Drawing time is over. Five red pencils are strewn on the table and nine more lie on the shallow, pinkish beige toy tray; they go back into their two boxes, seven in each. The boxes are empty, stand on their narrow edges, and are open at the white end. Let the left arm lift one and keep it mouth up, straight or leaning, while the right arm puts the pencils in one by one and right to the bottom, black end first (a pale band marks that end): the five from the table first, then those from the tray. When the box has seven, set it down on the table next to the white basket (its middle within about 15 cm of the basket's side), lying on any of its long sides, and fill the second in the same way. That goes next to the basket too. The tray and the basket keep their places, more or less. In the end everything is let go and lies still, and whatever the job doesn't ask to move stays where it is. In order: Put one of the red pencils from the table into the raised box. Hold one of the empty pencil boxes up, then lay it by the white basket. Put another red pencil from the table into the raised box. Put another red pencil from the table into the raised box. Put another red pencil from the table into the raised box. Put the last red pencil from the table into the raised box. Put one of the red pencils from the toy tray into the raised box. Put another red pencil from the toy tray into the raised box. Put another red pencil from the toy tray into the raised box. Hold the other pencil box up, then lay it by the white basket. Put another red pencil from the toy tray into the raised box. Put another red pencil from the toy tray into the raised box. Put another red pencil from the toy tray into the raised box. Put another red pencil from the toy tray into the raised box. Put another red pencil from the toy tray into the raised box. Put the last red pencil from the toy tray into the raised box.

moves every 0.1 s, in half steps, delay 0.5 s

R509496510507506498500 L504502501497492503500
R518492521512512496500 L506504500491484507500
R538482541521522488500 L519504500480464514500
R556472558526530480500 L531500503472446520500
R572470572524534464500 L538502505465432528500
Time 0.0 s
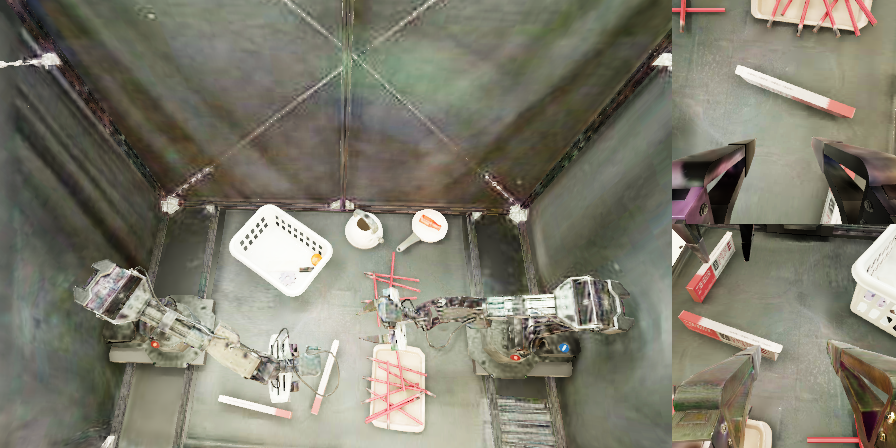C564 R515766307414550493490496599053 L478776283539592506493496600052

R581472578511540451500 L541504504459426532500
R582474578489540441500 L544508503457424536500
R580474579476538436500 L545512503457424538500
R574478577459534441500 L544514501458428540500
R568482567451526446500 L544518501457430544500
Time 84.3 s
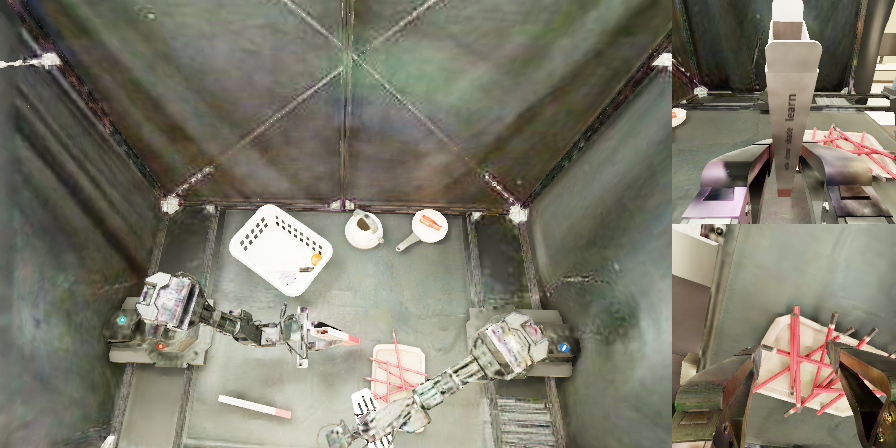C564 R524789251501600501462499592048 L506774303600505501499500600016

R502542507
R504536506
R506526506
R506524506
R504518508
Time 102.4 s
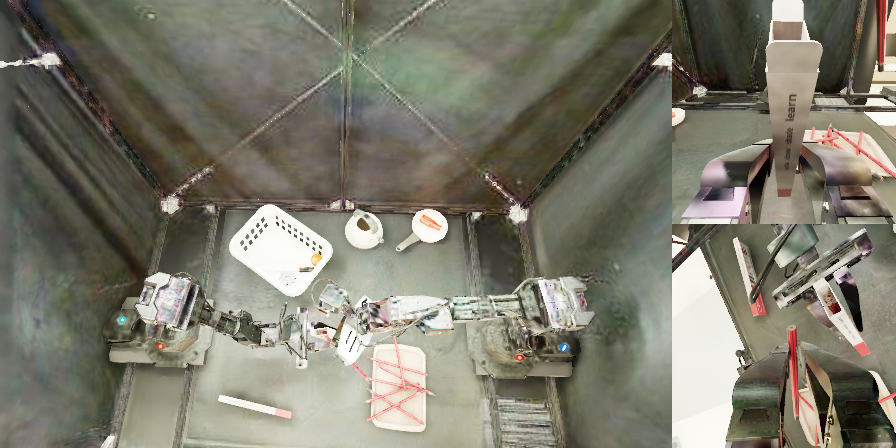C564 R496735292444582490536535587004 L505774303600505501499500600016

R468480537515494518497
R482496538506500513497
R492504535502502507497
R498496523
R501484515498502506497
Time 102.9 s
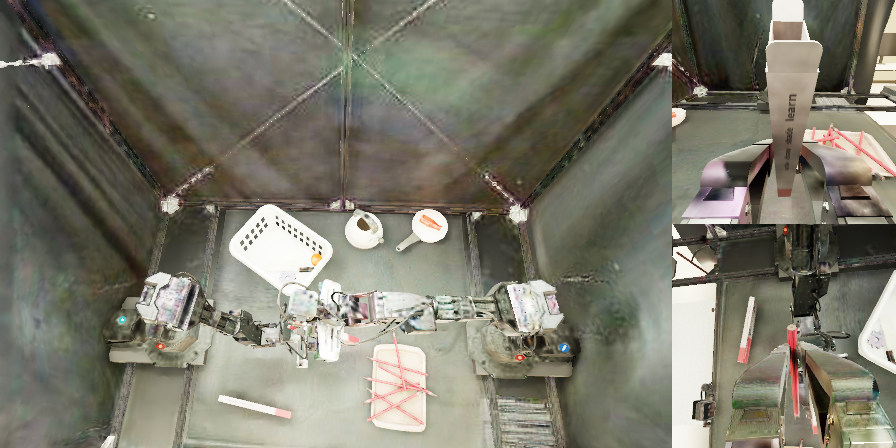C564 R478715295428569497502506600004 L506774303600505501499500600016

R500480511498502506497
R500480511498502506497
R502478513498504506497
R502478513498504506497
R501480509
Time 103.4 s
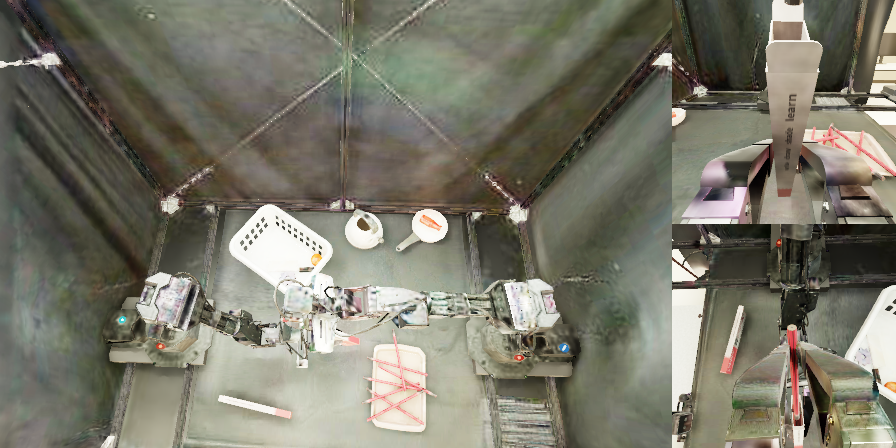C564 R475717299425566499499501600004 L506774303600505501499500600016

R502482507
R503484503
R501488503
R500492500
R498496499
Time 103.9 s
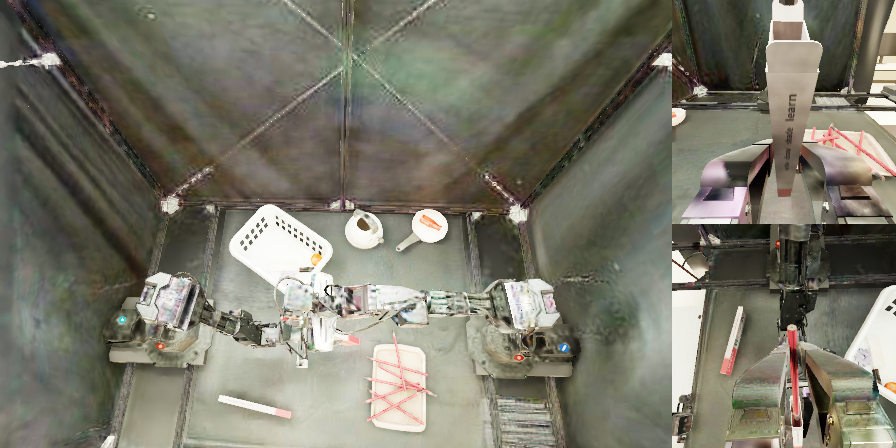C564 R475717300425566499500501600004 L506774303600505501499500600016

hold
hold
hold
hold
hold
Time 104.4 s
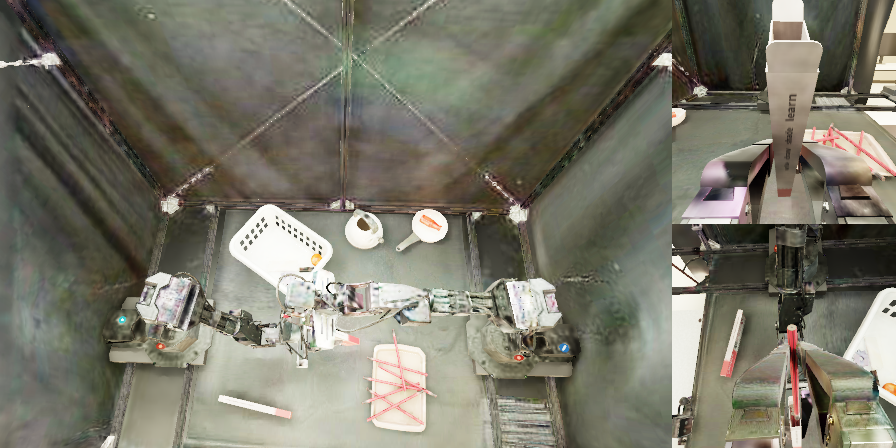C564 R475715301424565499500502600004 L506774303600505501499500600016

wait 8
R500506500
R502504501
R502510501
R504516499
R508520501
R513518500498502499497
R517520500
R520522499
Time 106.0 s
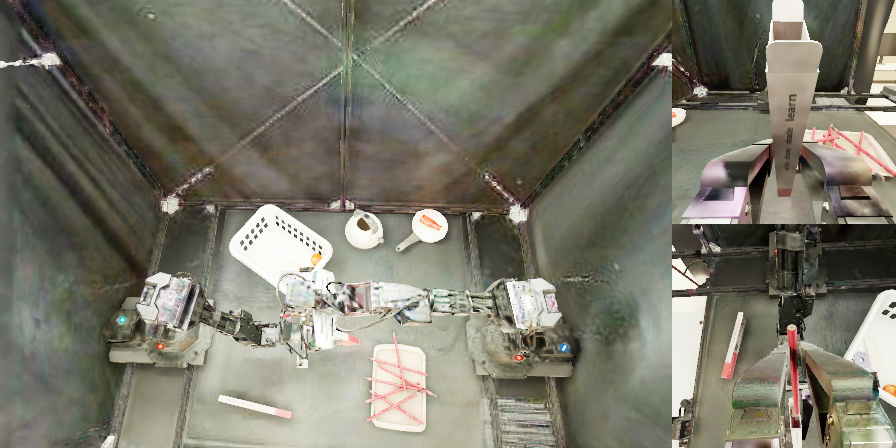C564 R475715301423564499500502600004 L506774303600505501499500600016

R524526498
R528534499
R534556499
R538574501
R539590503
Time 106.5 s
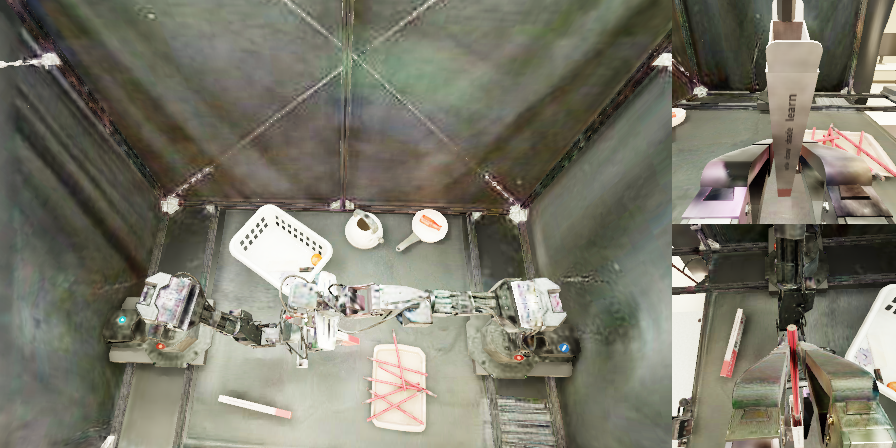C564 R476719301423564499501503600004 L506774303600505501499500600016

R539600503
R538602507498502499497
R538600507
R531578507
R525558507497502497497
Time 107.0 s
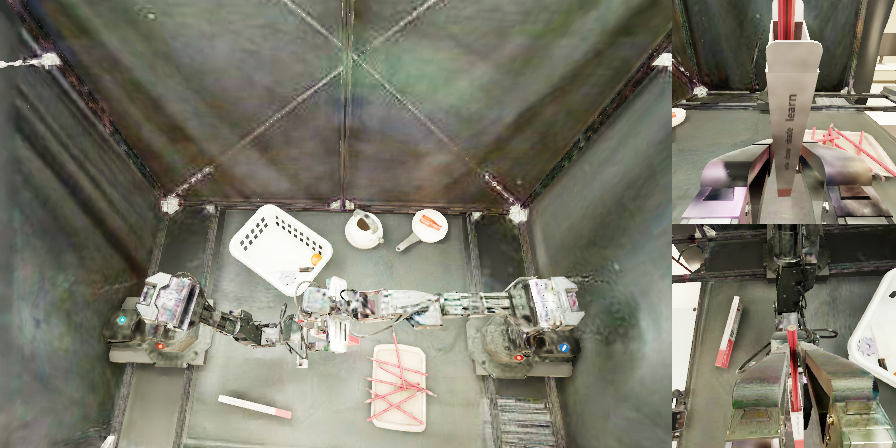C564 R482729301423564499501503600004 L506774303600505501499500600016

R516534503497502497527
R509518505499502497527
R507512505501500498519
R507508505
R507510505
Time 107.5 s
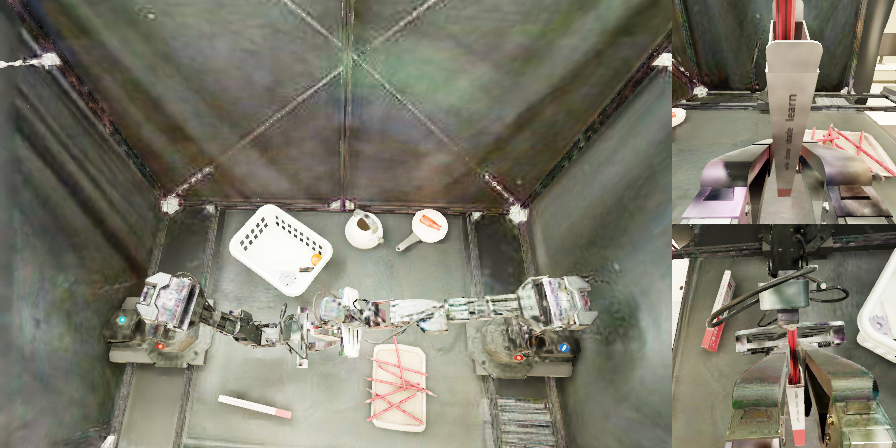C564 R489747301423564499501504600004 L506774303600505501499500600016

R506510502
R503508503
R504504501
R502504501
hold
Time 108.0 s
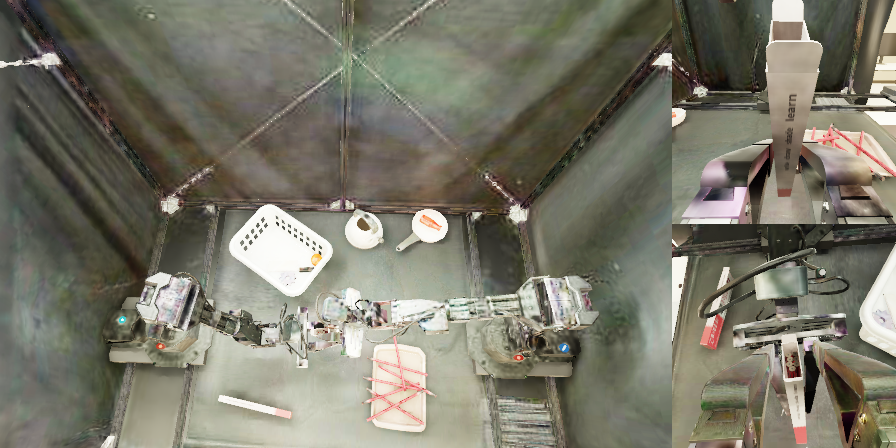C564 R490749302423564498502505600030 L506774303600505501499500600016

hold
hold
hold
hold
hold
